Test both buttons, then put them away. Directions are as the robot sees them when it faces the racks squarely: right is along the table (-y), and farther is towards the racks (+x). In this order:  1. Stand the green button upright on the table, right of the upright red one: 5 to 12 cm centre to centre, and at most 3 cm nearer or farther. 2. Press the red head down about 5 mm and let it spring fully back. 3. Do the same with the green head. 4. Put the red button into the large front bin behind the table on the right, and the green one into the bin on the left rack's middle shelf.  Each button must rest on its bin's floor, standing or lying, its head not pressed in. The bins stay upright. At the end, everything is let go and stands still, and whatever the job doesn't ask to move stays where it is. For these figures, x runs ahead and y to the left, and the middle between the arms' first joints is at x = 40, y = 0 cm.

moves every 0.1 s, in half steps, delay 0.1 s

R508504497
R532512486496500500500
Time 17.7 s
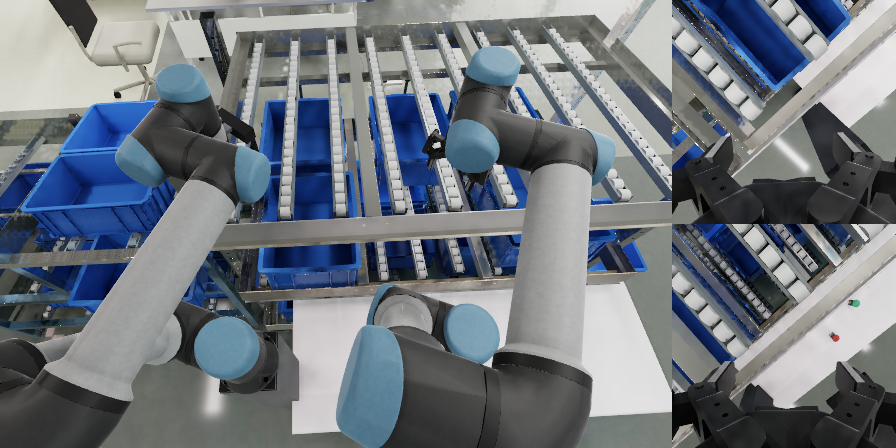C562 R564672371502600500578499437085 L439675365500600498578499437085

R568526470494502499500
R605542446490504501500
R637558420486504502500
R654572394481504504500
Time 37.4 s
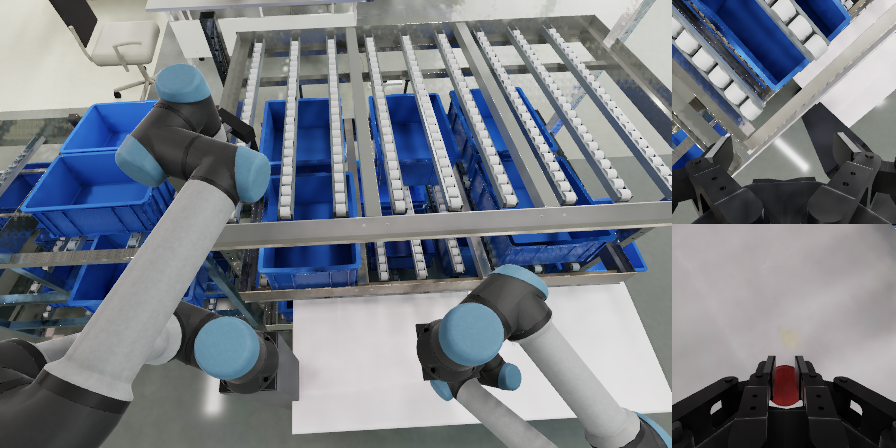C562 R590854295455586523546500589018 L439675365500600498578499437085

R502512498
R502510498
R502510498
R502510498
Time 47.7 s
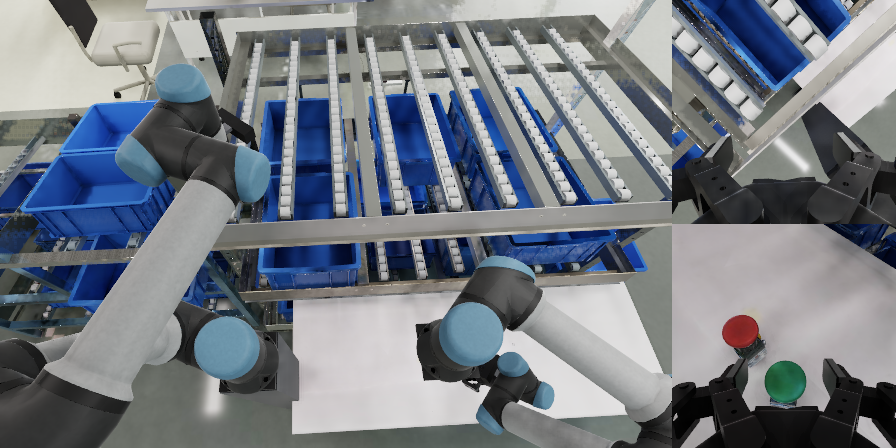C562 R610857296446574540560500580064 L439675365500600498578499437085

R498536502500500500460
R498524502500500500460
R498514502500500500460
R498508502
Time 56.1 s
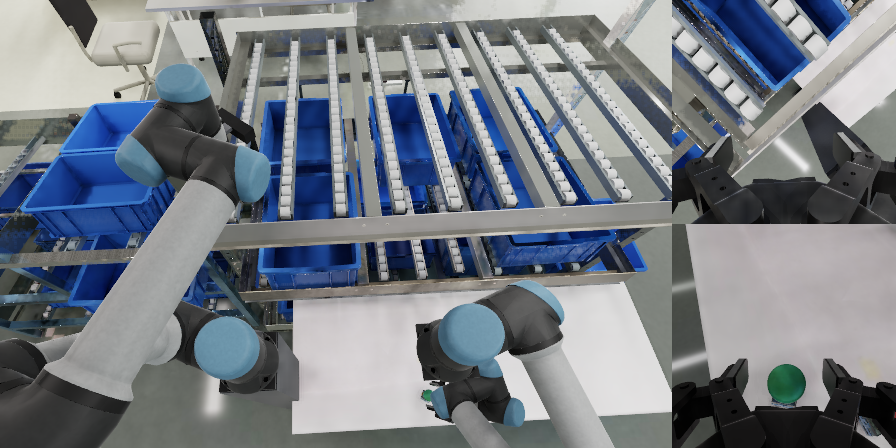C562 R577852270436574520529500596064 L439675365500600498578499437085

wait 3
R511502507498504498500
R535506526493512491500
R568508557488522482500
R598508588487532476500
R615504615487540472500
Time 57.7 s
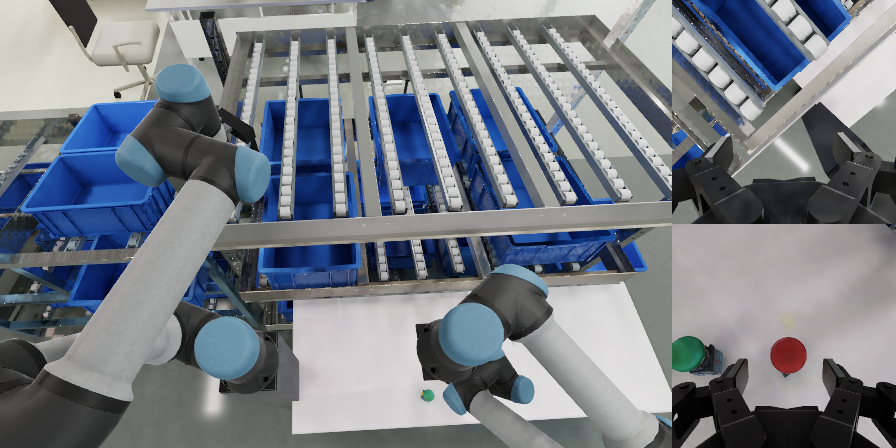C562 R597852290455585528553500585064 L439675365500600498578499437085

hold
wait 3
R494510503
R489520509
R482530512
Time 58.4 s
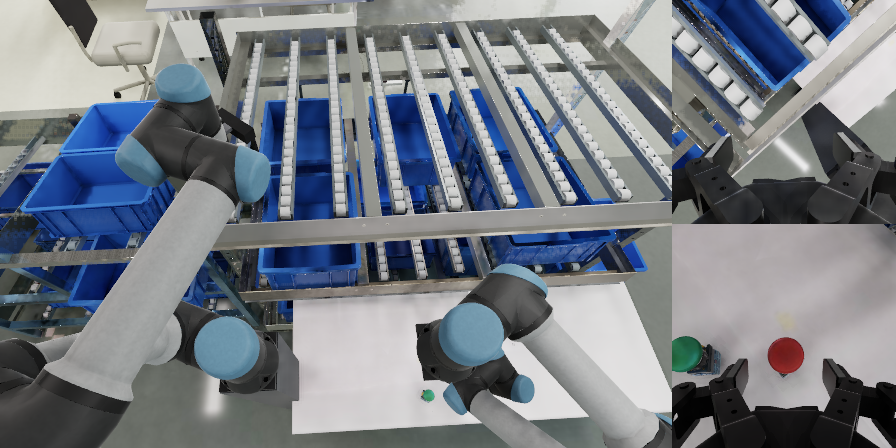C562 R597853291455585528553500585064 L439675365500600498578499437085

R485528510
R483532510
R483532510
R481534510
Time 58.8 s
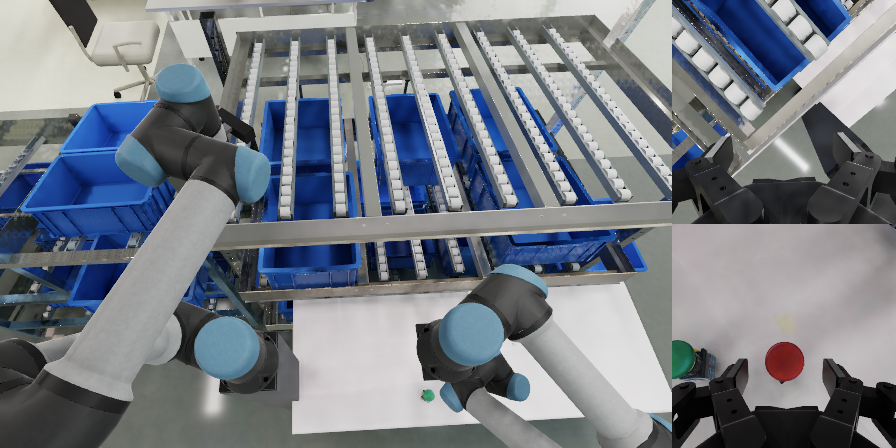C562 R595856292455585528553500585064 L439675365500600498578499437085

R481534510
R483532510
R483530508
R487524507
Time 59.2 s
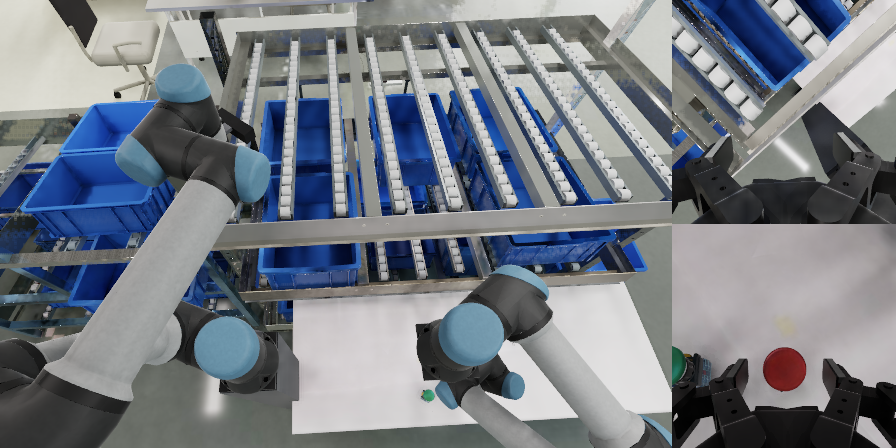C562 R593859293455585528553500585064 L439675365500600498578499437085

R490518503500502500460
R494514501500502500460
R496510502500502500460
R496506500
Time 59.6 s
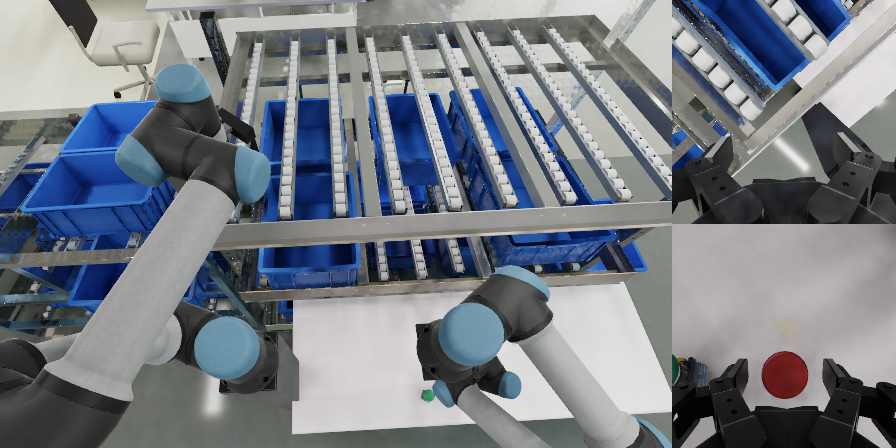C562 R592861294455585528553500585057 L439675365500600498578499437085

R498504500500500500460
R498504500500500500464
R498504500500500500464
R498504500500500500464
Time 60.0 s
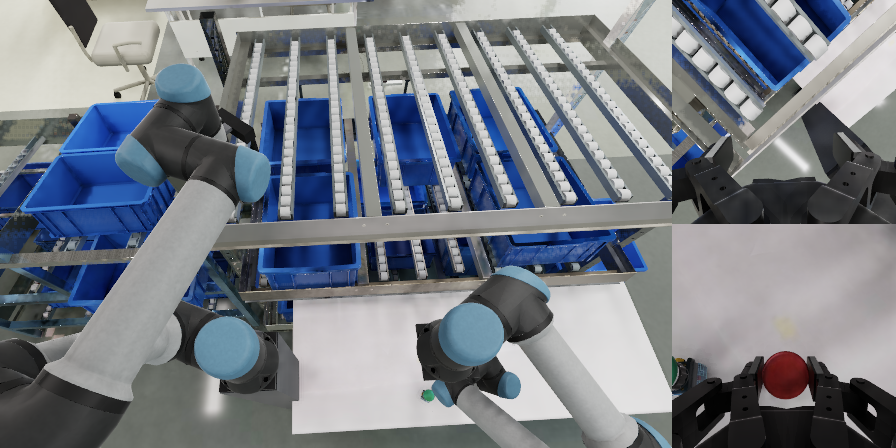C562 R592862294455585529553499585036 L439675365500600498578499437085

R498490500
R500476500
R500464500
R500454500
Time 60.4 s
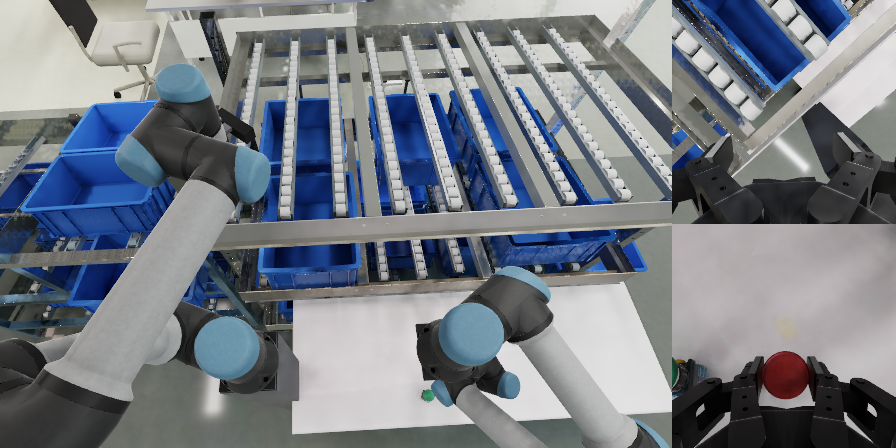C562 R592861294455585529553499585036 L439675365500600498578499437085

R502454498
R502464498
R502474498
R502484498
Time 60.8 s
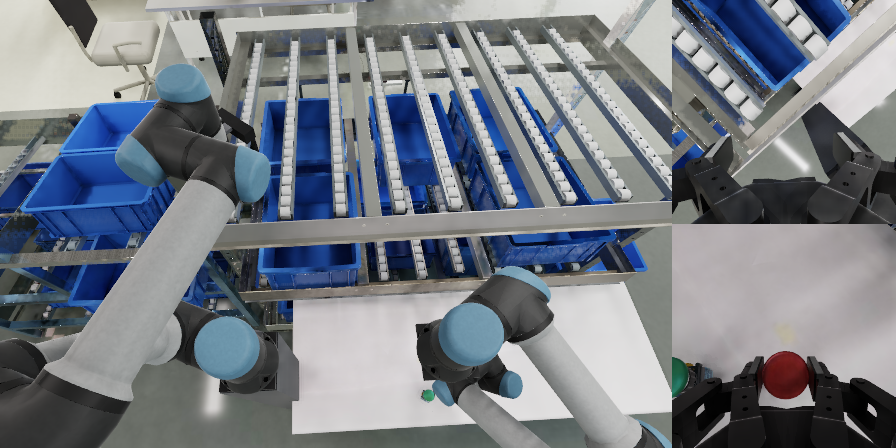C562 R592857294455585529553499585036 L439675365500600498578499437085

R502488498
R502492498
R502494498
R502494498
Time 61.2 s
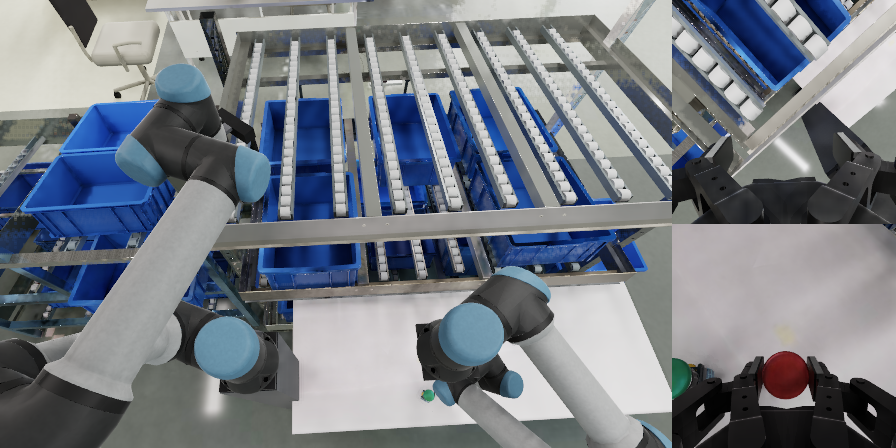C562 R592856294455585529553499585036 L439675365500600498578499437085

R502496498
hold
hold
hold
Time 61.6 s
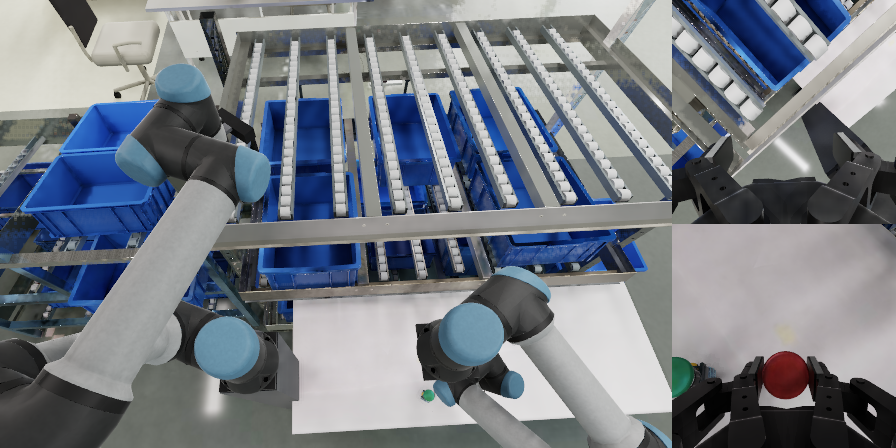C562 R592855294455585529553499585036 L439675365500600498578499437085

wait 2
R506500503
R528498501500506496490
R560492503501514492490
R602482506504524486490
R643466515508534481490
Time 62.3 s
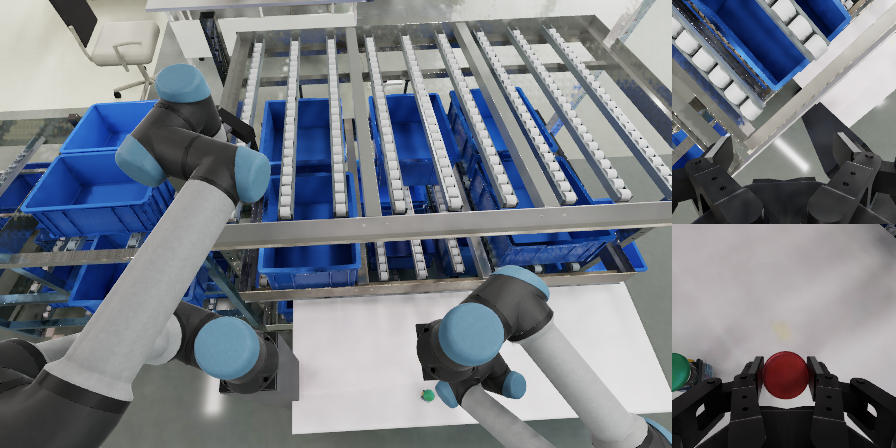C562 R595854294457585530555499583036 L439675365500600498578499437085

R681444532515542478490
R715416552521550476490
R738384577529556477490
R689400567524544483490
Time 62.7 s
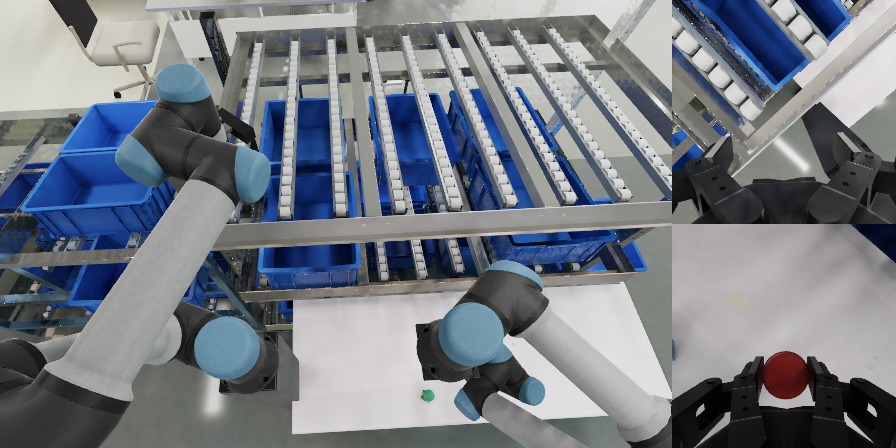C562 R612850296468587538565491575036 L439675365500600498578499437085

R697370590532546486490
R700340613539548491490
R656366595533538494490
R665332621540542499490
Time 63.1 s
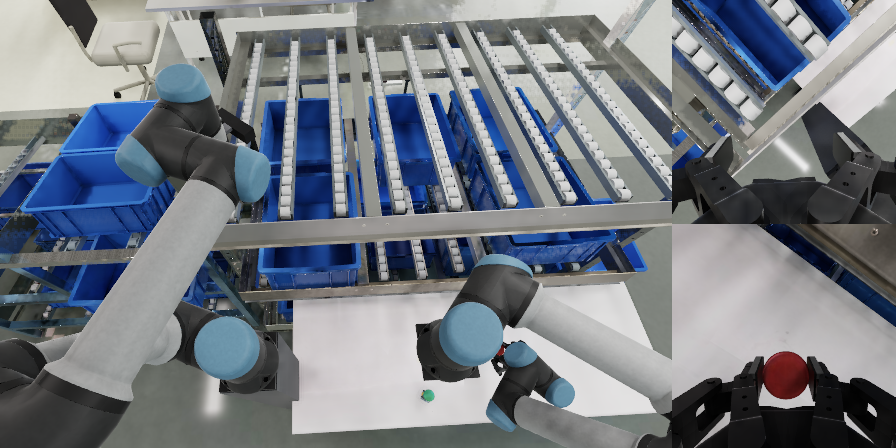C562 R637837305484583553578478558036 L439675365500600498578499437085

R662300642546542504490
R627334618538532505490
R626306638545534507490
R615286651549532512490
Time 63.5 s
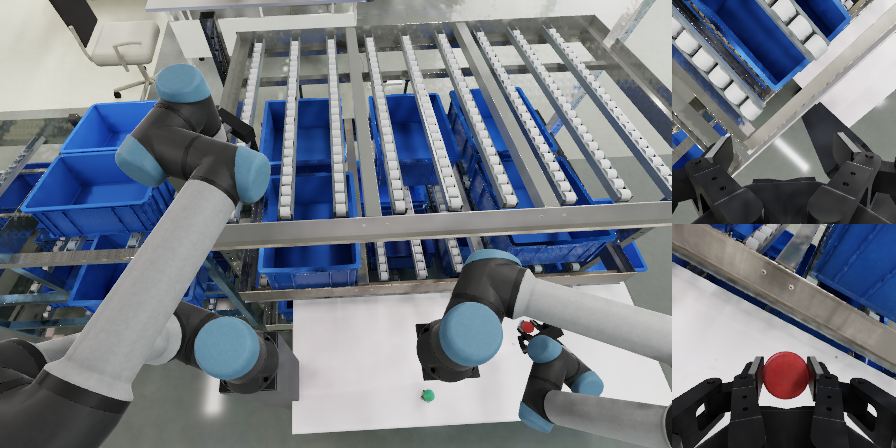C562 R659814322496572570587468537036 L439675365500600498578499437085

R586326621541524511490
R579310630545524513490
R567306631544520515490
R557306630544518517490
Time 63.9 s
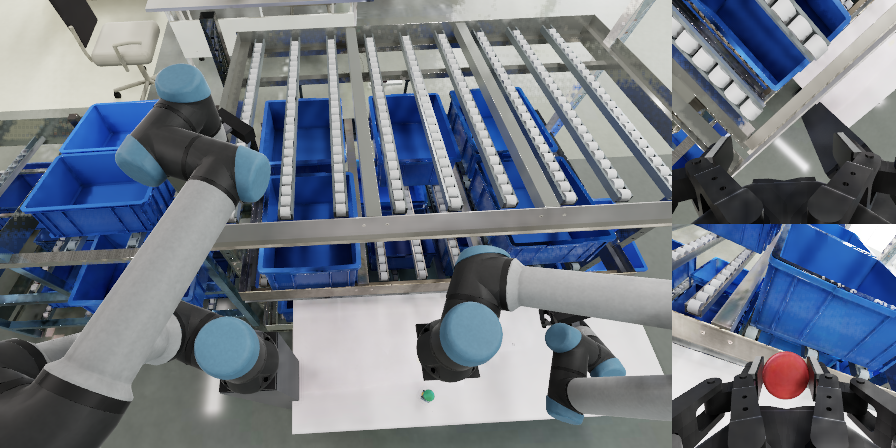C562 R671791338502558582592467521036 L439675365500600498578499437085

R544322616540516517490
R529360590531510514490
R517406558521506511490
R510446533511504505490
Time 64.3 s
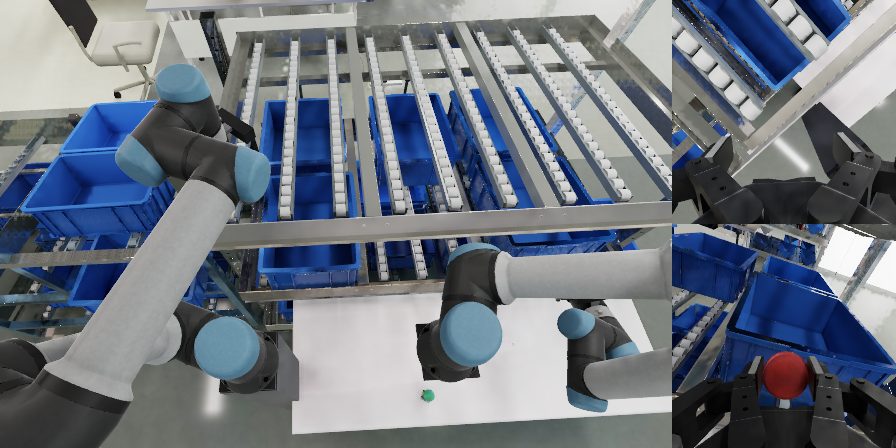C562 R677770352505544590595471509036 L439675365500600498578499437085

R504472517506502503490
R503486506
R502494502
hold
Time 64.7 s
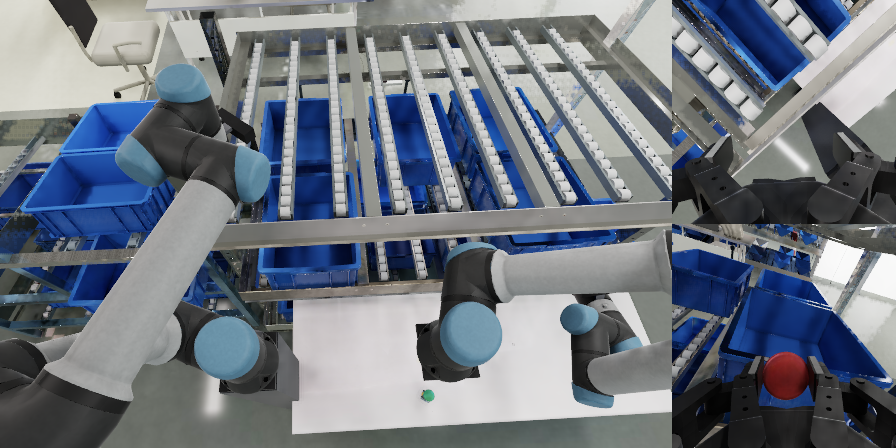C562 R677765355505540591596472507036 L439675365500600498578499437085

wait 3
R507506511500498502490
R521518541497490506490
R542536588495482509490
R558556650492470515490
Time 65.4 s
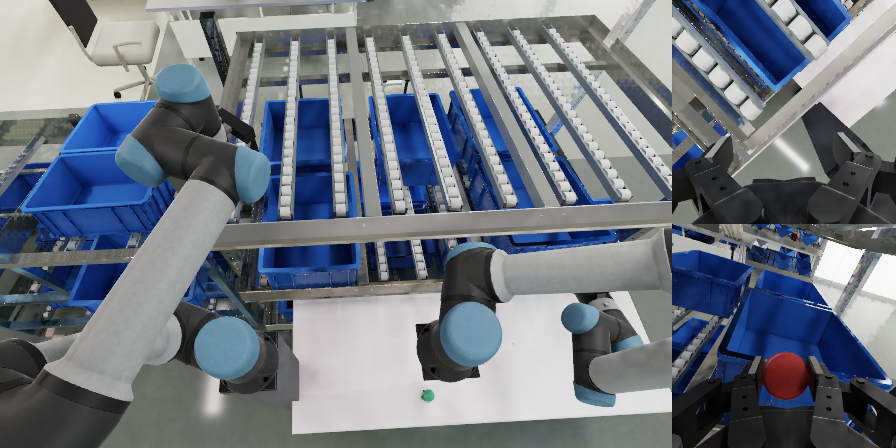C562 R678765357504540591596473508036 L439675365500600498578499437085

R563572713490462519490
R548562685492468517490
R535566728490464519490
R513566757488462519490
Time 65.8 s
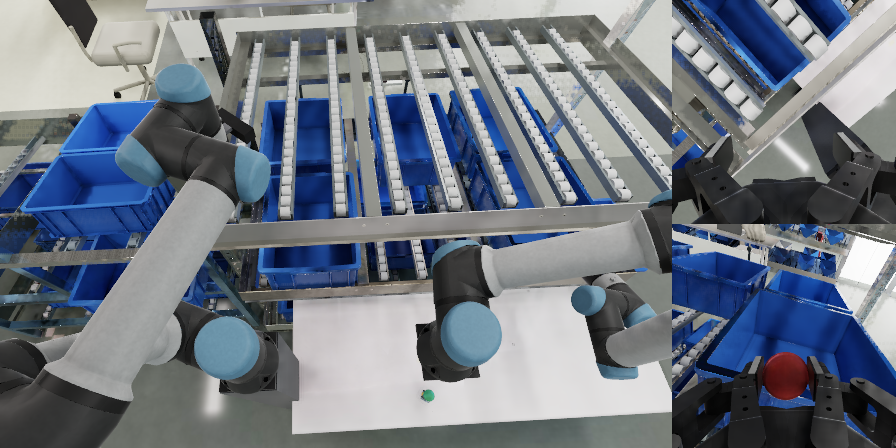C562 R685771374491543590596479520036 L439675365500600498578499437085

R505552710490470515490
R487550728488470513490
R472544716488472513490
R468538685491478509490
